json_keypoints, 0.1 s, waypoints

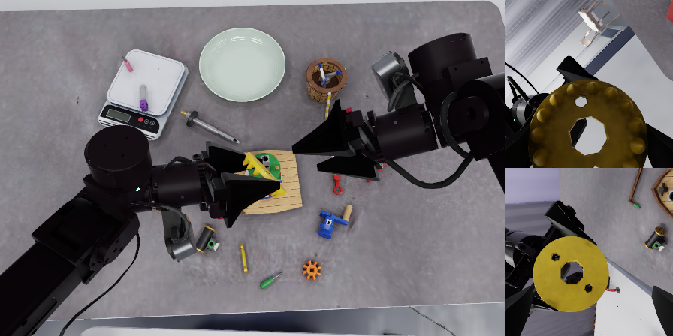R 311 -70 299, -9 86 -50, 2 -50 -87, 87. L 295 -1 287, 18 -97 -19, 65 26 -71, 76. Camera 148 13 748, 32 0 -95, 0 -100 0
{"right": {"points": [321.4, -173.6, 359.0, 309.8, -43.4, 345.6, 312.5, -96.9, 252.6]}, "left": {"points": [273.1, 115.1, 309.0, 326.2, 11.7, 252.6, 264.2, -13.3, 320.9]}}

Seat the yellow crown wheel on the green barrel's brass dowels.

{"right": {"points": [324.6, -198.5, 300.5, 299.4, -69.9, 288.6, 359.7, -110.6, 209.1]}, "left": {"points": [274.3, 112.2, 328.6, 314.6, 7.1, 278.5, 285.7, -10.3, 322.4]}}
